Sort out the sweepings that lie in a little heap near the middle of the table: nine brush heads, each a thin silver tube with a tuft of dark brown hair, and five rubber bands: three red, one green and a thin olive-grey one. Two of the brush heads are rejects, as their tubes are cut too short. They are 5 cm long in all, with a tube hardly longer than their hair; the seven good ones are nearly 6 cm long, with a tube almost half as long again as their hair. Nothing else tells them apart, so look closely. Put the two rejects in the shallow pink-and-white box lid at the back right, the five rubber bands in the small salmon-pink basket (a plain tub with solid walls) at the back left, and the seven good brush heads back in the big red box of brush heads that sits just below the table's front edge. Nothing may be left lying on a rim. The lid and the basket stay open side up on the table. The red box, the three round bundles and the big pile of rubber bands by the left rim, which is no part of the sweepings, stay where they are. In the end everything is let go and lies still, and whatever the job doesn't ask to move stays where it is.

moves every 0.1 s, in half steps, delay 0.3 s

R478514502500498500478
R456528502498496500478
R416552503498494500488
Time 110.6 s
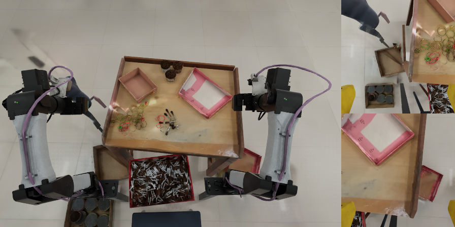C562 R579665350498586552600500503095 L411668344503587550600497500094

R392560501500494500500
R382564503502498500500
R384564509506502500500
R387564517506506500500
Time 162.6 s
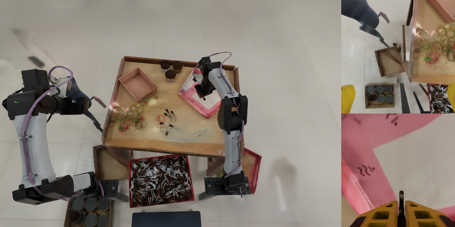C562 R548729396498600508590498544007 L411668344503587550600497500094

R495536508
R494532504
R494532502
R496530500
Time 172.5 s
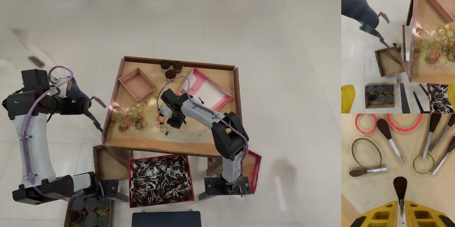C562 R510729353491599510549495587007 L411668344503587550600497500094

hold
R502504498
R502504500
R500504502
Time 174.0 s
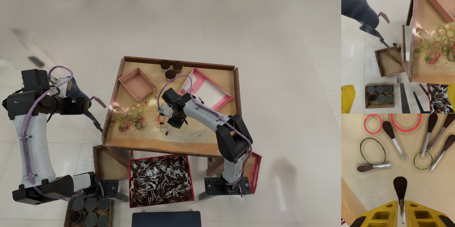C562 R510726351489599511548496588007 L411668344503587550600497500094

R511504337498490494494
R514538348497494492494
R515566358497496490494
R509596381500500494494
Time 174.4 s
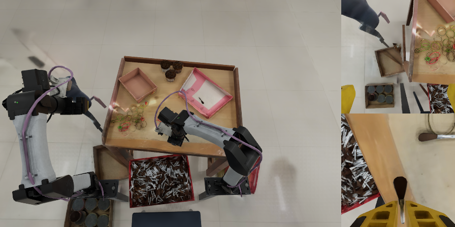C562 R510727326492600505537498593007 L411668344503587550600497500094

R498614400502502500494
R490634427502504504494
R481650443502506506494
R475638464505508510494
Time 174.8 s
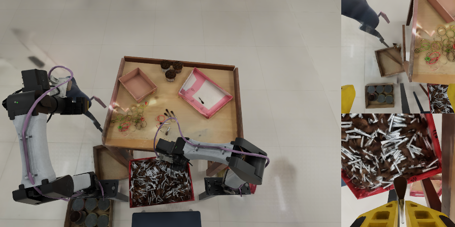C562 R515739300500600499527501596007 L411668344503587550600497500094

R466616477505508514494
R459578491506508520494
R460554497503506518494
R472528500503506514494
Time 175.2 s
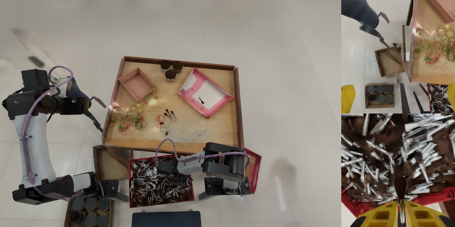C562 R519762288507600498525500597007 L411668344503587550600497500094

R482514501503504510494
R492506501502504506494
R500506500
R504506500
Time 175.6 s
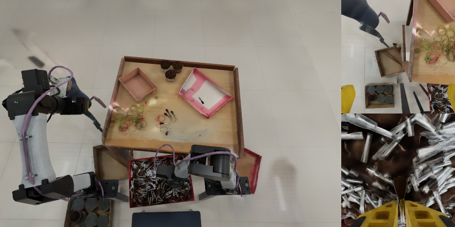C562 R515770288501600499526500596007 L411668344503587550600497500094

R504504498
R504504500
R504504500
R504504502
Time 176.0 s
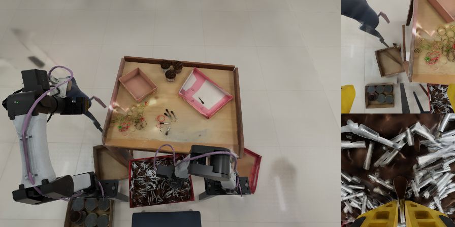C562 R513770288498600500527501596007 L411668344503587550600497500094

R504502502
hold
hold
hold
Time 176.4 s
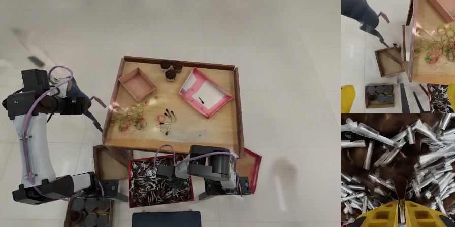C562 R513770288498600500528501596007 L411668344503587550600497500094

R500500500500500498514
R500500500500500498512
R500500500500500498509
hold
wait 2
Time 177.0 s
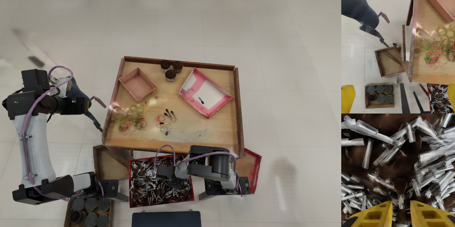C562 R514771287499600500528500596018 L411668344503587550600497500094

R496470502
R496444504
R493392517500498502500
R486350529502496506500
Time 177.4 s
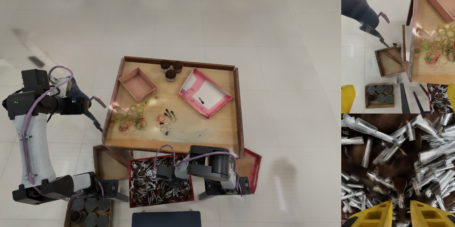C562 R514770287500600500528500596018 L411668344503587550600497500094

R486334553502492506500
R498340572502490498500
R512368595501484490500
R515386607501480488500
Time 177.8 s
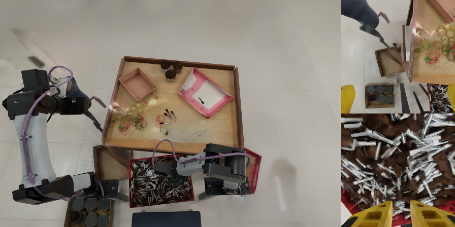C562 R510755290496600501528501596018 L411668344503587550600497500094

R510408624501474490500
R503424634503472492500
R495454643504468494500
R492474647502466494500
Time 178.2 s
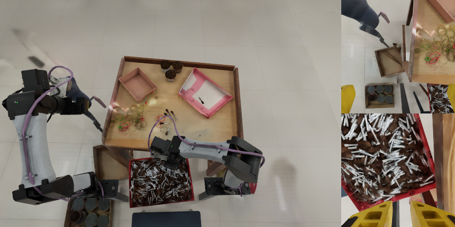C562 R506733307493600503527500596018 L411668344503587550600497500094

R486496650502466496500
R480508654504466498500
R482520630504470500500
R484524606504472500500
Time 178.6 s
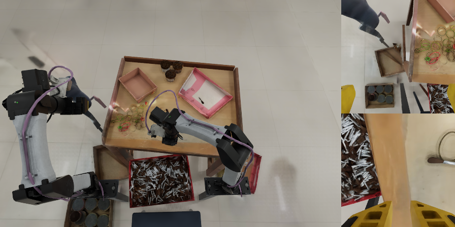C562 R503725329493600504521497598018 L411668344503587550600497500094

R491518569502478500500
R494512547502482502500
R498504524502488502500
R501498514502492502500
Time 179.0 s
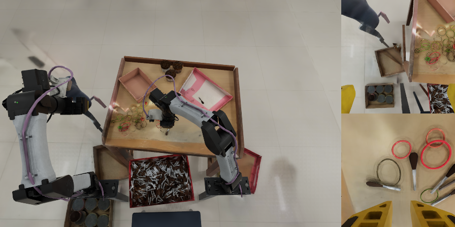C562 R500728353494600505510495599018 L411668344503587550600497500094

R499496510502494502500
R499496510
R499496510
R499496510
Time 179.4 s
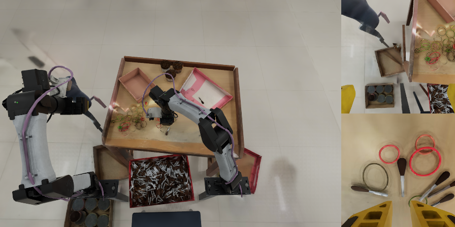C562 R499730357494600505504495600018 L411668344503587550600497500094

R499496510
R500500506
hold
hold
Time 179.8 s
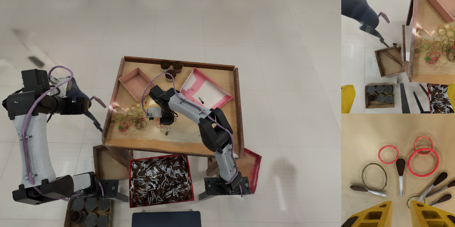C562 R499730358493600506503494600018 L411668344503587550600497500094

hold
hold
hold
hold
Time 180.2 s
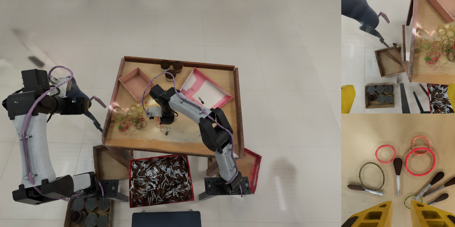C562 R499730358493600506502494600018 L411668344503587550600497500094

R500522500496502498500
R502544500492502495500
R502554500489502493500
R502552500489502493500
R498532502494502496500
R494516504496502500500
R492506505
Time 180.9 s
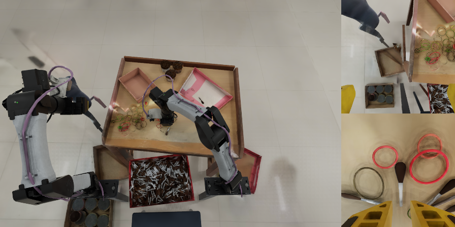C562 R500737358497600502502498600018 L411668344503587550600497500094

R494508504498502500500
R498510500
R498514498
R500514496
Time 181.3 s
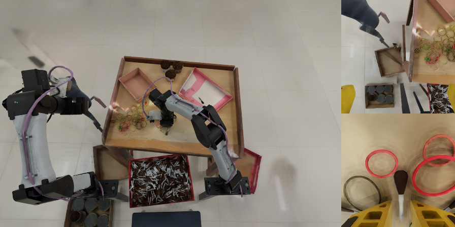C562 R500741358499600500503500600018 L411668344503587550600497500094

R500514496
R500514496
R502514496
R502514496
R502512496
R502512496
R502512494
R502512494
R504512494
R504512494
R504512494
R502512494
R504512494496500498483
R504512494496500498483
R503510492496500496494
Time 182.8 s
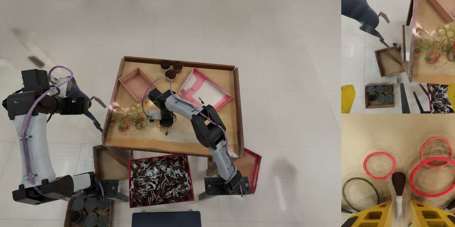C562 R500741359499600500503500600018 L411668344503587550600497500094

R503506492496498496495
R503506492496500496495
R503486492498500500495
R502468494502498502495
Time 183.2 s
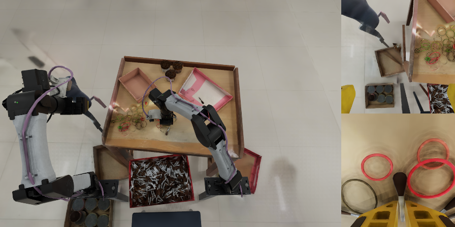C562 R500741359498600500503500600007 L411668344503587550600497500094

R501436492509498507495
R501404492513498513495
R504390494517500517495
R498378498520498518495
R496394502517498517495
R496420502513498511495
R500442500509500507495
R500448498508500505495
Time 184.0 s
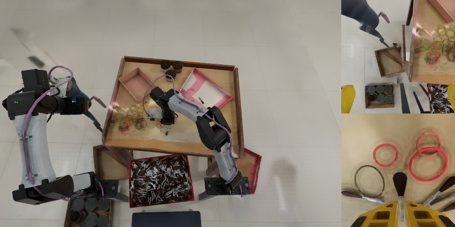C562 R500734358494600504503496600007 L411668344503587550600497500094

R500448498508500505495
R500448498508500505495
R500448500508500505495
R500456500506500506495
R500472502
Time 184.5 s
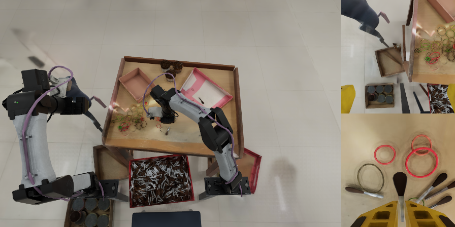C562 R500731358492600505503495600007 L411668344503587550600497500094

R500490502
hold
R498502502
R496502504
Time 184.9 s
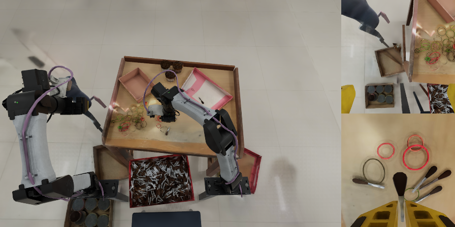C562 R500725358489599508504492600007 L411668344503587550600497500094

R496502504
R496502504
R498504502
R500506500
R500506500
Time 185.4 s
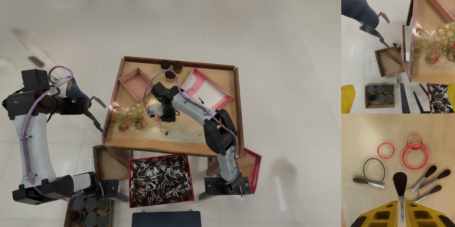C562 R500724358489599509504492600007 L411668344503587550600497500094

R500506500
R500506500
R500504474
R500504446498498496495
R502500396496498494495
R499484358498498496495
R495478342500500498495
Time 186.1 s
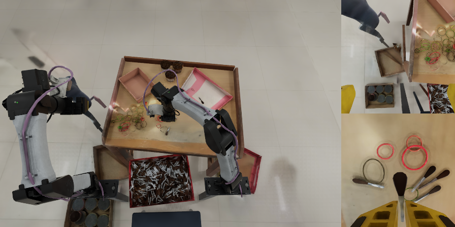C562 R500725357490599508504492600007 L411668344503587550600497500094

R496484344500502500495
R498516354500506498495
R503546359498508496495
R504576371498508496495
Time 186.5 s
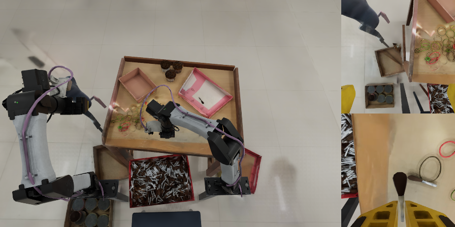C562 R500726337494600504499496600007 L411668344503587550600497500094

R501590384500510500495
R494604400500510504495
R487614411502510506495
R482630423500510506495
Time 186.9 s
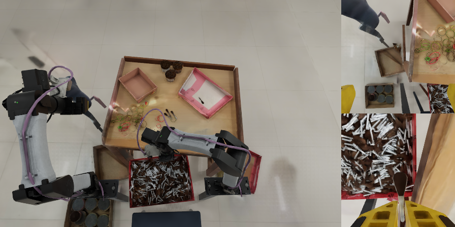C562 R500732312499600500496500600007 L411668344503587550600497500094

R484646427500510504495
R489632441498508506495
R486610453499508508495
R481572469499506512495
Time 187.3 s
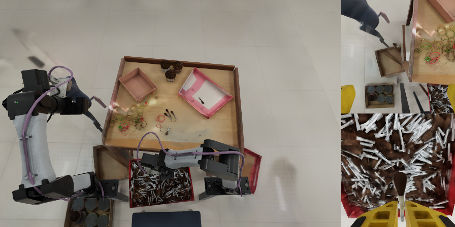C562 R501752293502600500497500600007 L411668344503587550600497500094

R482550479499506510495
R491528487498504506495
R501518492
R507512493
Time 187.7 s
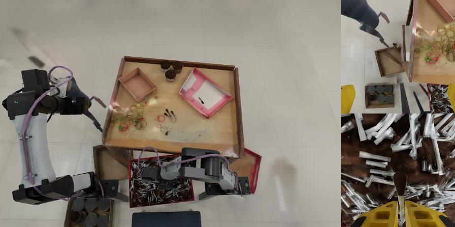C562 R500768286501600500499500600007 L411668344503587550600497500094

R512510495
R514510495
R513510493
R516510495
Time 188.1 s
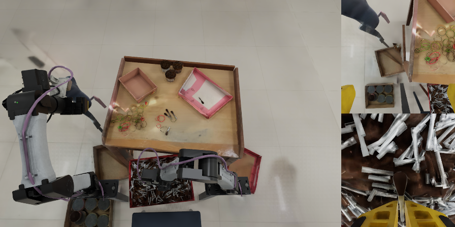C562 R498770286498600500500500600007 L411668344503587550600497500094

R514508495
R508504497
hold
hold
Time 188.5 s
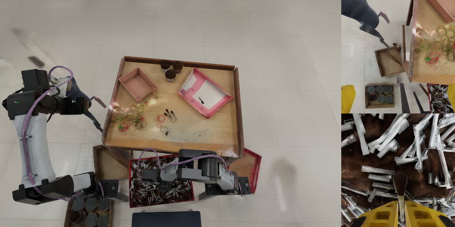C562 R498771285498600500500500600007 L411668344503587550600497500094

hold
L525508506496510504460
L547516512493518509460
L584542523487532515478
L603568532482538522500
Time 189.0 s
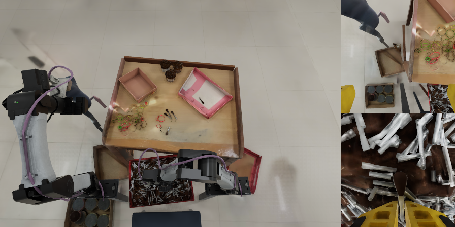C562 R499771285499600499500501600007 L411668344503587550600497499085

L609592537480540524500
L606598542484540523500
L598598544488538523500
L600594546490538521500
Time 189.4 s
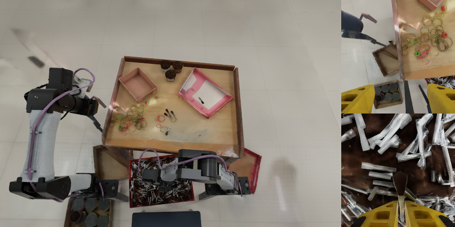C562 R499771285499600499500501600007 L426674345508590542597502477054

L604596550491542519500
L606598548489544517500
L608602546489548517500
L610600543489550515500
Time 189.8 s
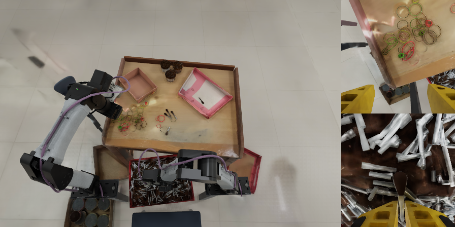C562 R499771285499600499500501600007 L442688349508595531589508456054

L614592545491552511500
L618584549493554509500
L622580546492556505500
L626584542488558505500
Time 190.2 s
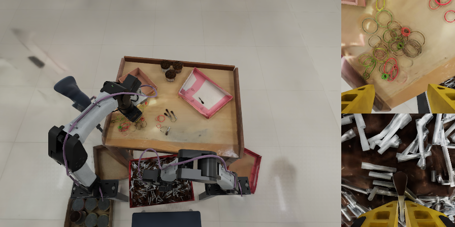C562 R499771285499600499500501600007 L462708354506598518572509432054

L609574531486552503500
L592562521486546503500
L557542505486534503500
L536526497488526503500
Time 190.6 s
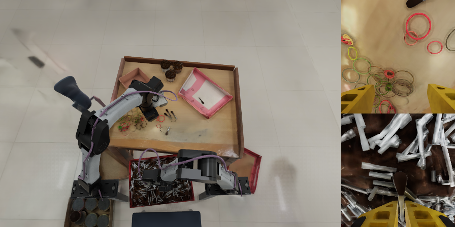C562 R499771285499600499500501600007 L480722362506599513551508414054

L515516489488518503500
L505512484490512503500
L499512482490506503500
L499514484490504503500
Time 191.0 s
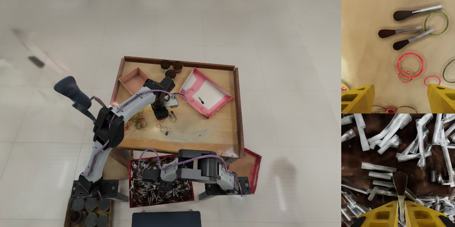C562 R499771285499600499500501600007 L491728367509599510536506407054

L499514484490504505500
L499514484490504505500
L499512488492504503500
L499508492
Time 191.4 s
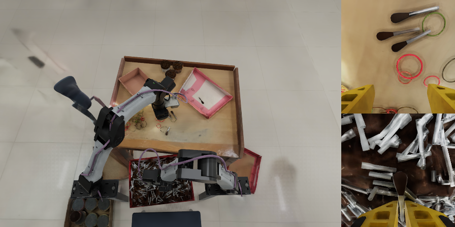C562 R499771285499600499500501600007 L491728366509599509534505406054

L500502496
hold
hold
hold
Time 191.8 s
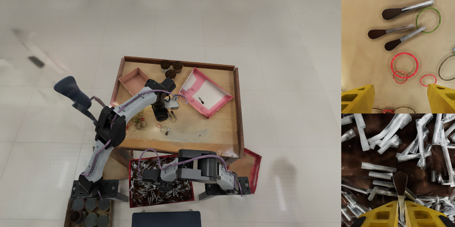C562 R499771285499600499500501600007 L491729365508600505533503405054

hold
R500500500500500502514 L502524500498502504500
R500500500500500500512 L504550498494504506500
R501480510502504504509 L504562498493504507500
R499458518502506506500 L504560500494504506500
R498412526503510508500 L504540504496502504500
